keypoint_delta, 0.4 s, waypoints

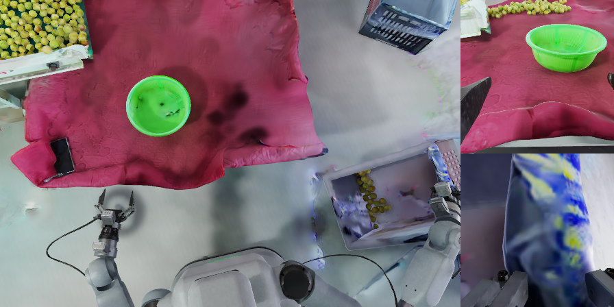R 847 1284 107, 49 59 64, 66 -73 17, 14. L -399 1310 74, 7 27 96, 100 1 -7, 101. Camera 1843, 2 99 16, 100 -2 0

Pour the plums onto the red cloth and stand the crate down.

R504492552502477519480494517
